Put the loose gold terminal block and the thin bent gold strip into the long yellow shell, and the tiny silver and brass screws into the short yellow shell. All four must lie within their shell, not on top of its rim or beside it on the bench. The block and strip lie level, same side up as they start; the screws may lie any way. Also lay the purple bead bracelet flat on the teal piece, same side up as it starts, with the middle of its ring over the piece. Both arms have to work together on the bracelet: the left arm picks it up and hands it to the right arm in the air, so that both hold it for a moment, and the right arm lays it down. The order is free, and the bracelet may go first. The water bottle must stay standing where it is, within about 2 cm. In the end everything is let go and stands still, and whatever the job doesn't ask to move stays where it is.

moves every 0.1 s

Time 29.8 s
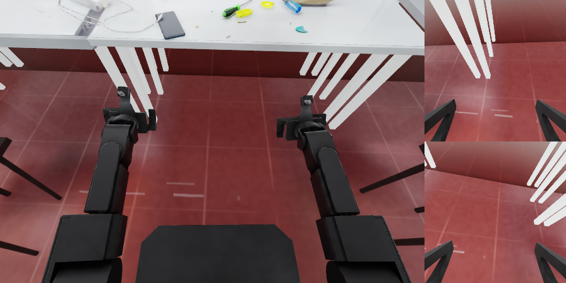C561 R572631351507554584599485502099e579605234 L436624353490551586599512505099e433605235

R500493500e500493500 L500493500e500493500 B500500498
R499486500e500486500 L499490497e500486497
R499479500e500479500 L499484497e500480497
R499473500e500474500 L500477498e500474498
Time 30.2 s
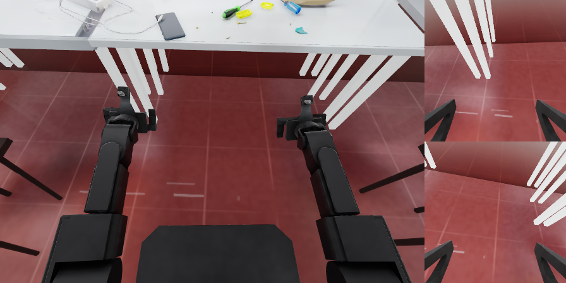C560 R572633350506554584599485502099e580606233 L437626352490551585599512505099e434606233

R500469500e500469500 L500471499e500469499
R500465500e500465500 L500467499e500465499
R500462500e500462500 L500464499e500462499
R500458501e500458500 L499459499e500458498
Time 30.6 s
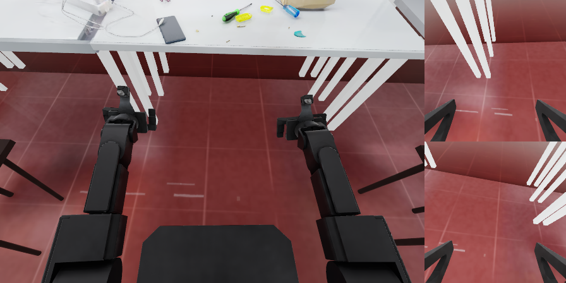C560 R573634351506556583599485502099e582608235 L438627353489552585599511506099e435608235

R500457501e499454500 L499458499e500454498
R500457501e499450500 L499458500e500450498
R500456501e498446500 L499459500e502446498
R500456501e497442499 L499460500e503443497
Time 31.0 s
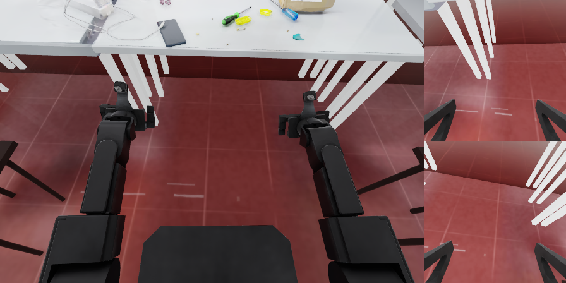C561 R572629349507556583599485502099e581607232 L437622350489552584599511506099e433607232

R500457501e496439499 L499459500e504439497
R499457501e494435499 L499458500e504435497
R499463502e493439499 L500464501e506438497
R500469502e492442498 L500470502e507442497
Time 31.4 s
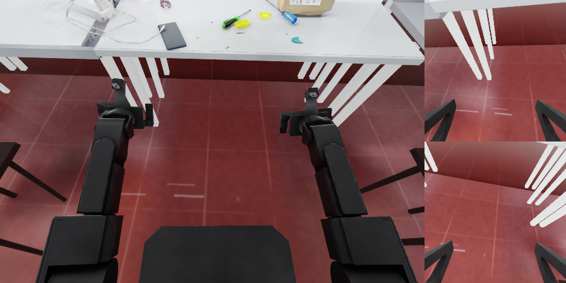C560 R574625349506555583599485502099e584605232 L438618349489552585599511506099e434605232

R500468502e492438498 L499469501e508438497
R500471501e492441499 L499473501e508441497
R500467501e492437499 L499469501e508437497
R500470501e492440498 L499472501e508440497
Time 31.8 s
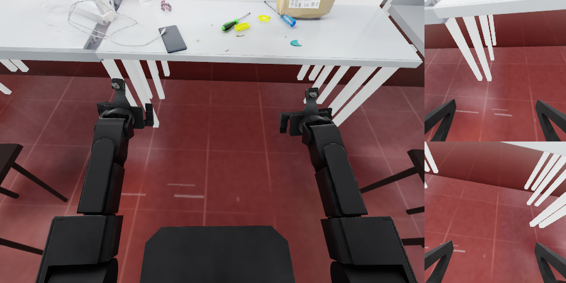C560 R571627350506556583599485502099e581607234 L436620351489552585599511506099e431607234

R500466501e492436498 L499467501e508436497
R500469501e492439499 L499471501e508439497
R500472502e492442499 L499473502e508442497
R500468502e492438499 L499469501e508438497
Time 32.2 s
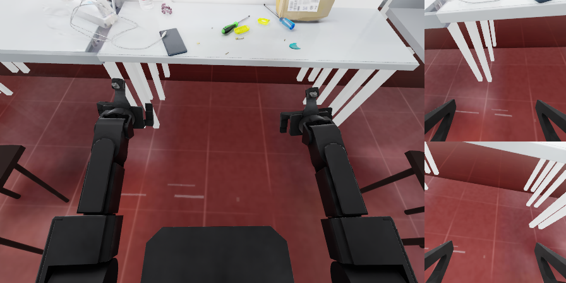C560 R576621348507555583599485501099e585602231 L440614350490552585599511505099e435602233

R500472501e492441499 L499472501e508441497
R500467501e491437499 L499468501e508437497
R500471501e492440499 L499472501e508440497
R500467501e492436499 L499468501e508436497
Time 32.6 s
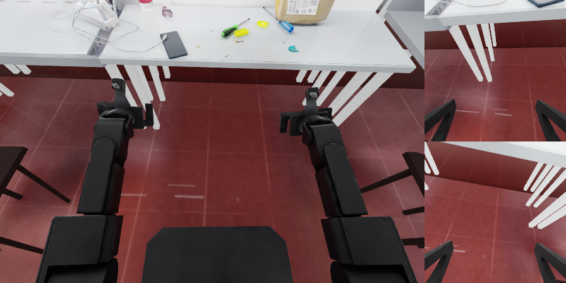C560 R572626348507556583599485502099e582606232 L437619349490552585599511505099e432606232

R500470501e492439499 L499471501e508439497
R500472502e491442499 L499473501e508442497
R500468502e491438499 L499469501e508438497
R500471501e491441498 L499473501e508441497
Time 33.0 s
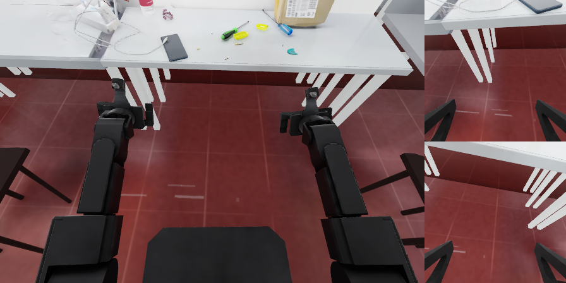C560 R573621351507555583599485502099e583602234 L438614352490552585599511505099e433602235

R501467501e491437498 L499469501e508437497
R500471501e491440498 L499472501e508440497
R501466501e491436498 L499468501e508436497
R500469501e491439498 L499471501e508439497
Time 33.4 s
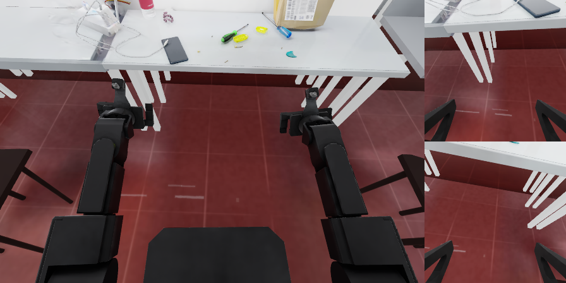C561 R574631343508556583599485500099e582611227 L439624347491552585599511503099e432611230

R500472502e491442498 L499473501e508442497
R500468502e491438498 L499470501e508438497
R500472501e491441498 L499473501e508441497
R500467501e491437498 L499469501e508437497
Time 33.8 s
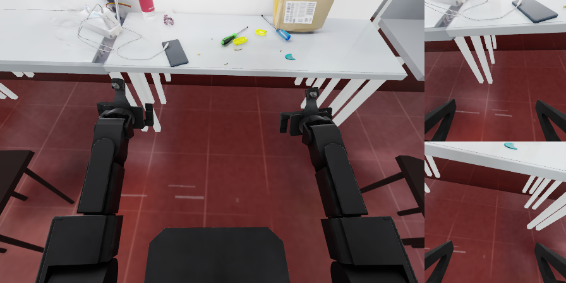C561 R573626348506555583599485503099e584606232 L438619349489552585599511506099e433607231

R500471501e491440499 L499472501e508440497
R500467501e491436498 L499467501e508436497
R500470501e491439498 L499471501e508439497
R500473502e491442498 L499473502e508442497
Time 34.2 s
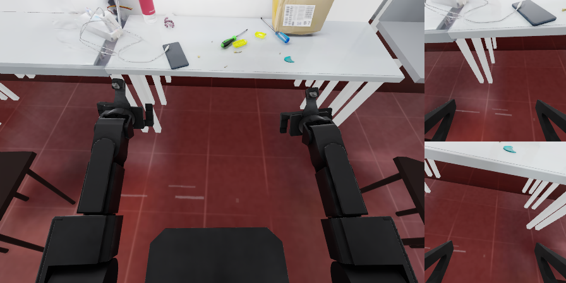C561 R568627347507555583599485501099e577608230 L433621349490552585599511504099e427608232

R500468502e491438498 L499470501e508438497
R500472501e491441498 L499473501e508441497
R500467501e491437498 L499468501e508437497
R500471501e491440498 L499472501e508440497
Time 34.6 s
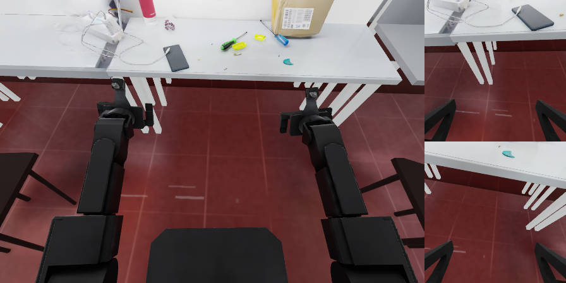C560 R571624349507555583599485502099e582605233 L436618350490552585599511505099e431605233

R500467501e491436498 L499467501e508436497
R500470501e491439499 L499471501e508439497
R500472502e491442499 L499473502e508442497
R500469502e491438498 L499470501e508438497
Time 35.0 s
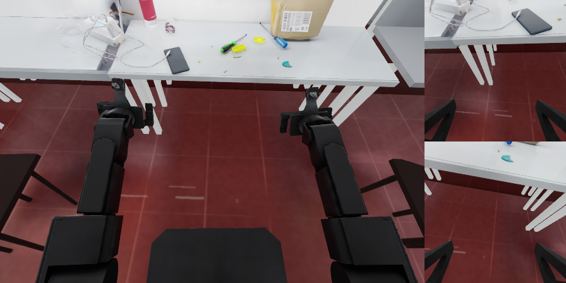C560 R573630351506555583599485503099e585611235 L438624351489552585599511507099e435611234

R500472501e491441498 L499473501e508441497
R500467501e491437498 L499468501e508437497
R500471501e491440498 L499472501e508440497
R500467501e491436498 L499468501e508436497
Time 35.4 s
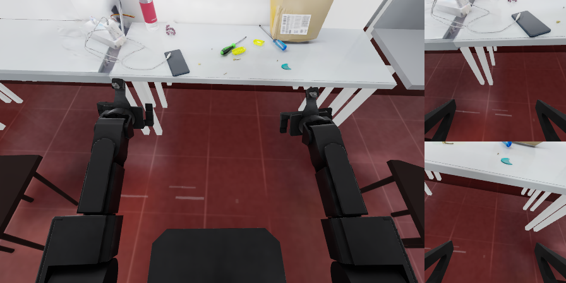C561 R574624351507555583599485502099e584604235 L438617353490552585599511505099e433604236

R500470501e491439498 L499471501e508439497
R500473502e491442498 L499474501e508442497
R500469502e491438498 L499470501e508438497
R500472501e491441498 L499473500e508441497
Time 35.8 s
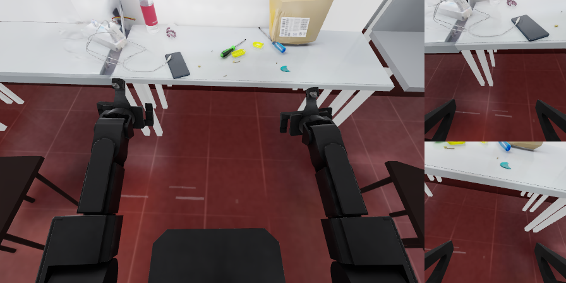C561 R573627350506555583599485502099e584607234 L438620351489552585599511506099e433607234

R500467501e491437498 L499468501e508437497
R500470501e491440498 L499472501e508440497
R500467501e491436498 L499468501e508436497
R500470501e491439498 L499471501e508439497
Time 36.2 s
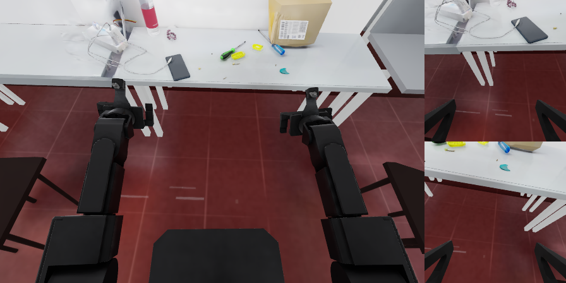C560 R574623350507556583599485502099e585603234 L439616351490552585599511505099e434604234

R500473502e491442498 L499474502e508442497
R500469502e491438498 L499470501e508438497
R500471501e491441499 L499473500e508441497
R501467501e491437498 L499468501e508437497
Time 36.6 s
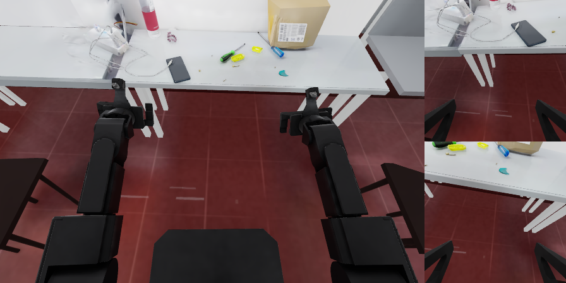C560 R572624351506555583599485502099e582604234 L436617352489552585599511506099e432604234

R500471501e491440498 L499473501e508440497
R501468501e491437498 L499469501e508437497
R501471501e491440498 L499472501e508440497
R500474501e491443498 L499475501e508443497
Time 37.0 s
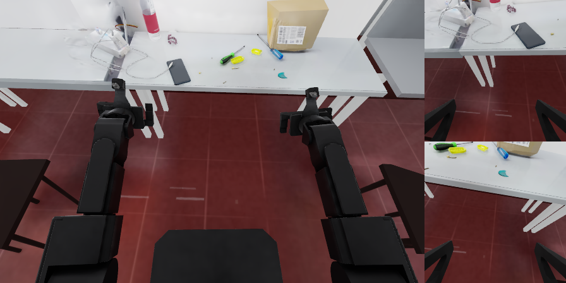C560 R573625348506555583599485503099e584605231 L437618348489552585599511506099e433605231

R501477501e491446499 L499478501e508446497
R500480501e491449499 L499480500e508449497
R500484500e491452498 L499484500e508452497
R500484499e492455499 L500486499e507455497
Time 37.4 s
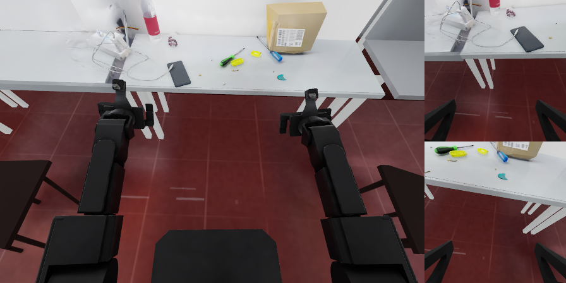C560 R571626351507554584599485502099e580605234 L435618352490551586599511505099e430605235

R499483500e492458499 L500486499e507458497
R498483500e492461499 L500485499e507461497
R498485500e493464499 L501484499e507464498
R498484500e494466499 L501484500e507466498
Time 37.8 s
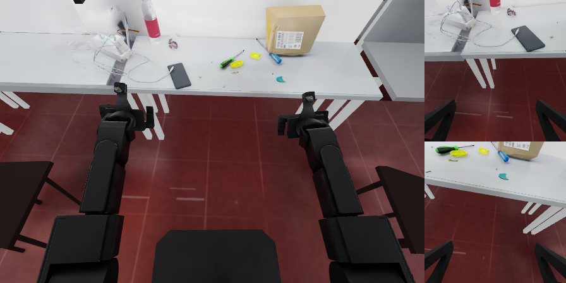C560 R574629350506555583599485503099e584605233 L439622352489551585599512505099e435605234

R499483499e495469499 L502483500e506469499
R500483500e496472499 L501484500e504472499
R500482500e497474500 L500483500e502474499
R502484500e499477500 L500483500e502477499
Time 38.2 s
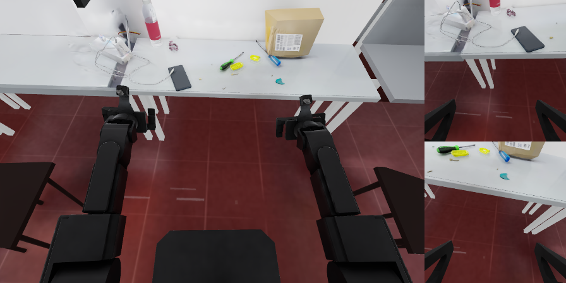C560 R572632350505555583599485504099e583605233 L437624350489551585599512506099e436605232

R502483500e499480499 L501483500e501480499
R501484500e499483500 L501484500e501483500
R501487500e499486499 L500487500e500486500
R500489500e499489500 L500490500e500489500
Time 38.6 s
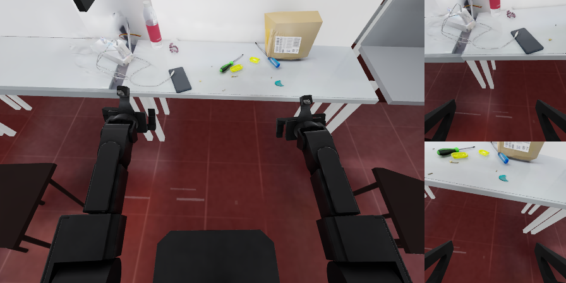C561 R571637349506555583599485503099e580610232 L436629350489551585599512505099e433610232

R500492500 L500493501
R500495501 L500494501
R500496502 L500497501
R500496501 L500497501
R500497501 L500498501
R500497501
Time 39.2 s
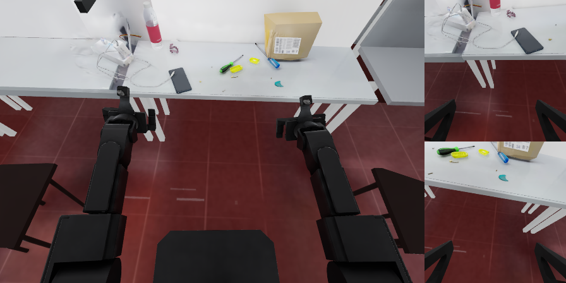C561 R571637348506556583599485503099e580610232 L436630350489552585599512505099e433610232

R500496501
R500497500
R500497501
R500497501
R500498500
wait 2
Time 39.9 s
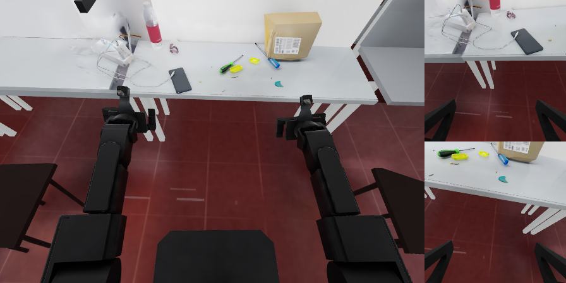C561 R570637349506555583599485503099e580610231 L436630350489551585599512505099e433610231

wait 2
R496500490497496498500 L501500490498502500500
R492502480493491495500 L501500481496504500500
R485505460488483490486 L501499462492508501492
R483510444483478486486 L498500449490511503492
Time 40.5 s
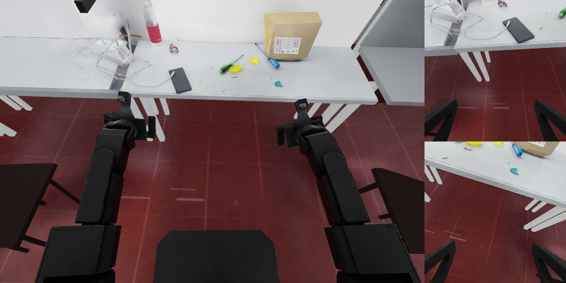C561 R566638339499565576596478520089e585609227 L438631341497559580599510496093e429610225

R479509437482474485482 L497497442490512504489
R475505438482473485491 L499496440489513503494
R476503438482473485485 L500494440489513503490
R474505437482473486490 L498494440489513503493
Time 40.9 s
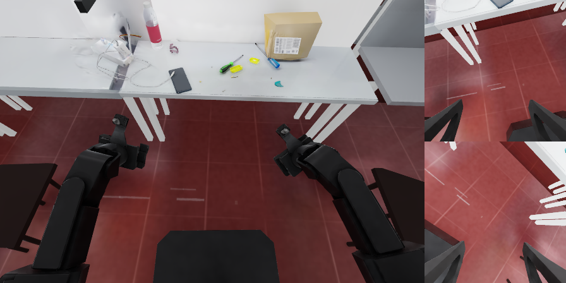C561 R557641315490584553575471559067e597604220 L440633317510573567596509475080e419605208

R475506437481473486484 L499495440489514503489
R475507436481473486491 L498496440488514504494
R476507437482473486485 L499496440488513503491
R475509434480473486490 L500496441489513503494
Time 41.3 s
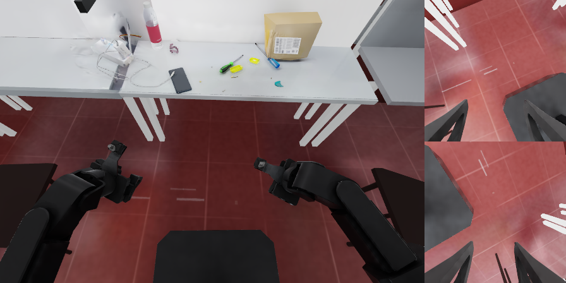C561 R548644290495597524543480588046e603601222 L441634293520584550590505456067e409595194

R474509437480473486484 L501497447490512502492
R471508441480473486490 L500497455491511502500
R458508456487476492492e526464617 L499496470494507502500
R462510465492473489500e506465627 L498496479496505502500
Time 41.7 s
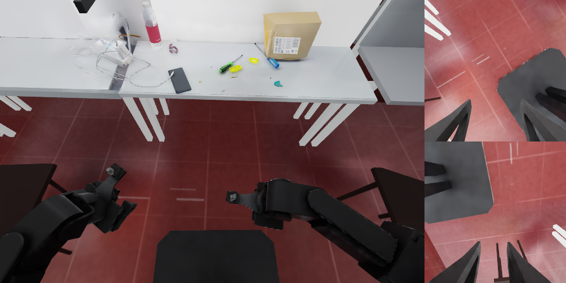C561 R533646273500600505515495599031e604598239 L442634277524590537584501445061e402587187

R450515467493475493500e472485598 L499497489498503501500
R436519471495476496500e447502571 L498497495
R435517488498481499500 L499497499
R444514496499488501500 L499497499
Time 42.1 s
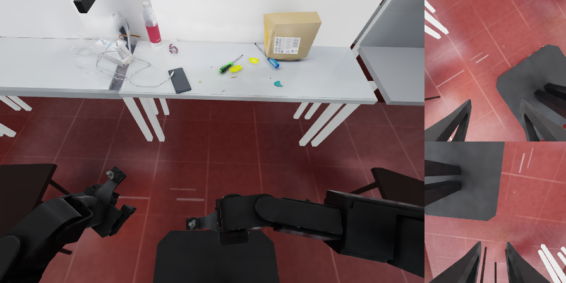C561 R509649264499600500488499599030e590597264 L442634275524590536583500444061e402586186

R469512501500494499500 L499497499
R483511502500496498500e478495522 L499497499
R493507503e488492520 L499497499
R500504506501498497500 L499498499
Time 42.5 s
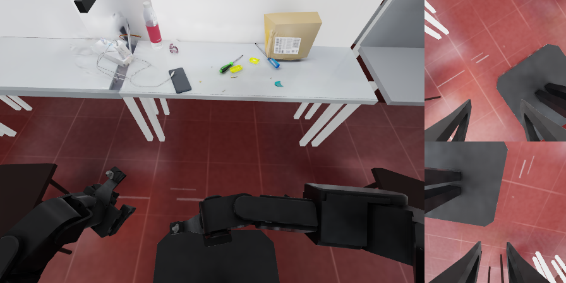C561 R501651264498600500483500598030e581598269 L442634275524590536583501444061e401586186

R503505502
R502505501
R502504500
R502504500
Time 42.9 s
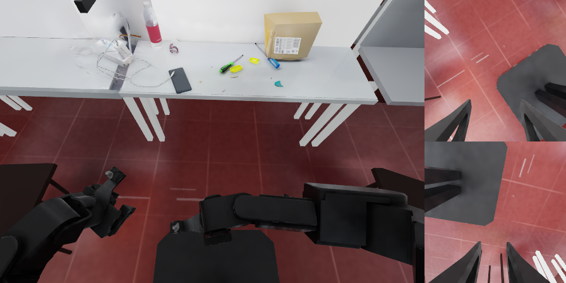C561 R501652264499600500483500599030e581597270 L442634275524590536583501444061e401586186

R501502500
R501501501
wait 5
B504497502
B509495504
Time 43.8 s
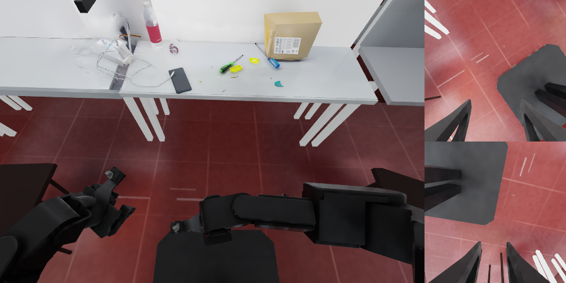C561 R502653264500600500483500598030e581597270 L442634275524590536583501444061e401586186

B513493505
B517491506
B518490507
B518489507
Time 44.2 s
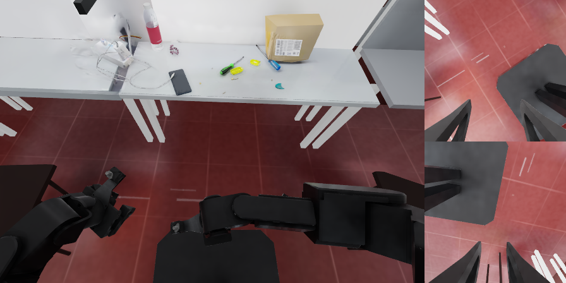C560 R500647269500600500483500599030e579592274 L441628280524590535582501443061e400580190

B518489507
B518489507
B518490507
B518490507
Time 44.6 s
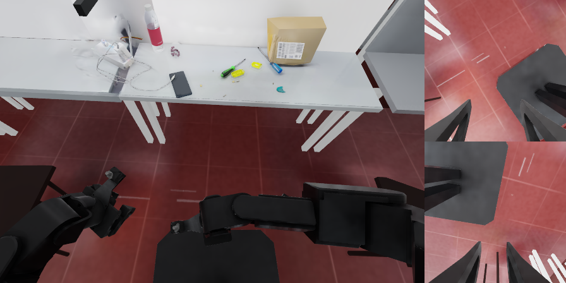C560 R502651263500600500483500599030e581596268 L442632274524590535582501443061e401584185

B518490507
B518490507
B517490507
B517490507
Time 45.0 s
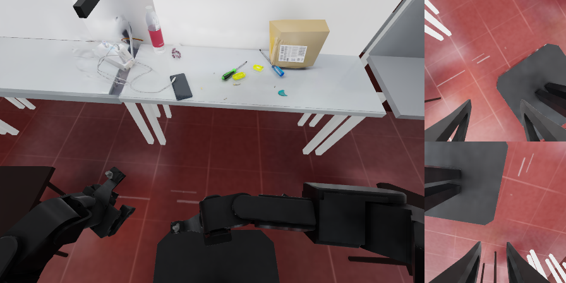C561 R503650265500600500483500599030e582595270 L443631276524590535582501443061e401583187

B517490507
B518490507
B518489507
B518489507
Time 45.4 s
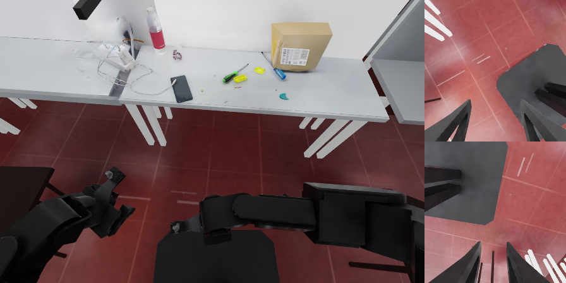C560 R503649267500600500481500598030e582594274 L443630277523590536583501445061e403582187

B518489507
B518490507
B518490507
B518490507
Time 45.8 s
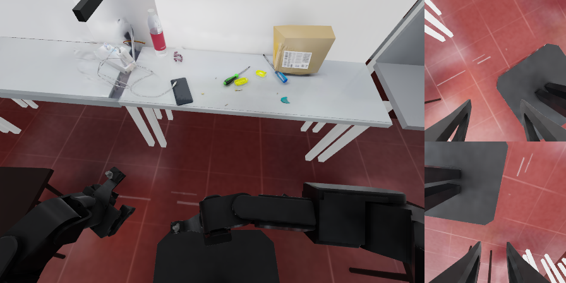C560 R501649267500600500483500599030e580594272 L441630278524590535582501443061e400582189

B518490507
B518490507
B517489507
B517489507
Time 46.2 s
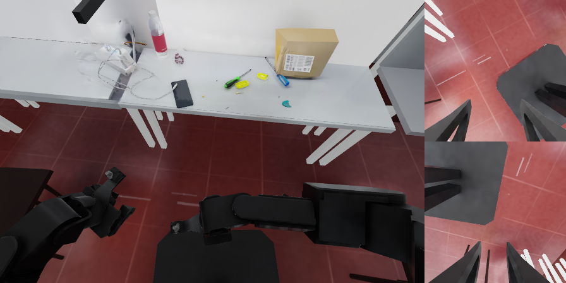C561 R500647265500600500483500598030e579592271 L440628276524590536583501444061e399580187

B517489507
B518490507
B518490507
B518490507
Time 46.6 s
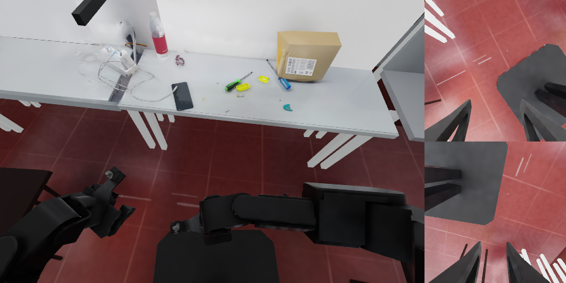C560 R501648265500600500483500599030e580593270 L441629276524590535582501443061e400581186

B518490507
B518490507
B518490507
B518490507
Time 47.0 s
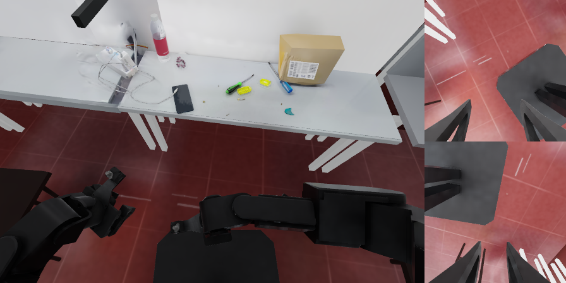C561 R504650266500600500483500598030e583595272 L444631277523590536583501444061e403583188

B517489507
B517489507
B517489507
B518490507
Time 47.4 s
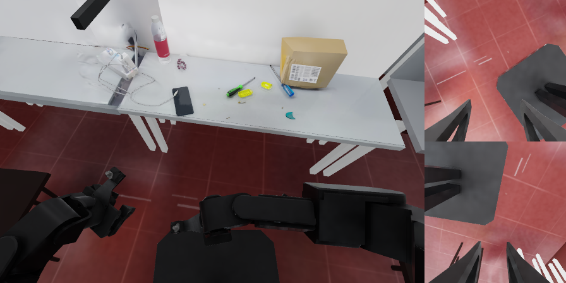C560 R503648264500600500482500598030e582593270 L444629275523590536583501444061e403581185

B518490507
B518490507
B518490507
B518489507
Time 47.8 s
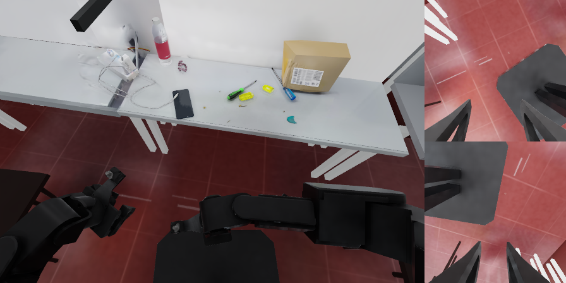C560 R505651266500600500482500598030e584596273 L445632276523590536583501445061e405584186

B518489507
B518489507
B517490507
B517490507
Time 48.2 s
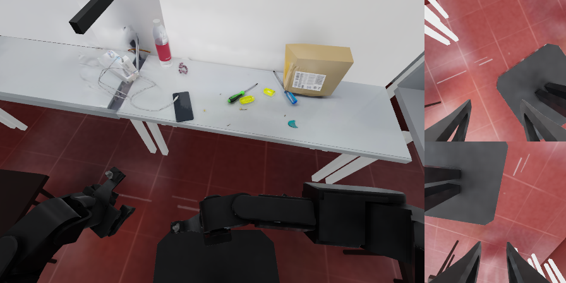C561 R504649263500600500481500598030e583594270 L444630273523590536583501445061e404582183

B517490507
B517490507
B518490507
B518490507
